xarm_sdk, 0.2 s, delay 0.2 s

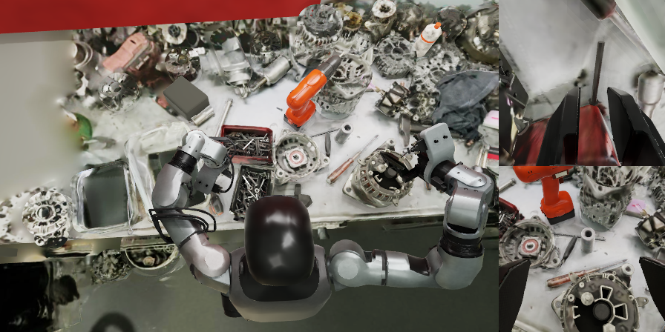R 246 -274 285, 72 33 -61, 40 -92 -3, 82. L 284 140 31, 6 1 -100, 49 87 3, 20. Camera 1 59 958, 30 -1 -95, -3 -100 0
right.set_servo_cartesian([245.7, -273.8, 285.2, -176.9, -52.3, 20.9])
right.set_gripper_position(850)
left.set_servo_cartesian([284.0, 139.6, 31.5, 178.0, 2.7, 150.6])
left.set_gripper_position(211)

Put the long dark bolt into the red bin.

right.set_servo_cartesian([245.6, -273.7, 285.2, -176.9, -52.3, 21.0])
left.set_servo_cartesian([284.4, 143.3, 21.8, 177.2, 2.2, 150.7])
left.set_gripper_position(201)
